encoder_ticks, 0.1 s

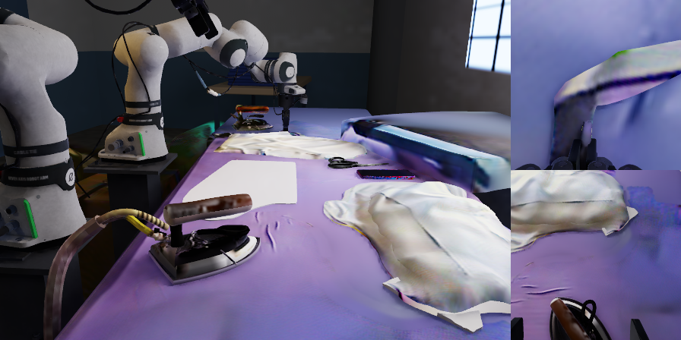R joints -2 -63 -9 -162 -7 128 -7, 352 -366 396, 48 -2 -87, 2 -100 3, 89. L joints 42 74 27 -49 -29 117 61, 447 950 -13, 0 0 -100, 6 -100 0, 10. Camera 491 -1085 390, -9 96 -28, 100 9 0
2023,1327,1947,202,1970,3500,1968,89,2523,2887,2358,1491,1715,3382,2736,10

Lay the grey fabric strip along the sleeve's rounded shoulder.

2023,1327,1947,202,1970,3500,1968,89,2520,2887,2357,1484,1714,3388,2737,0
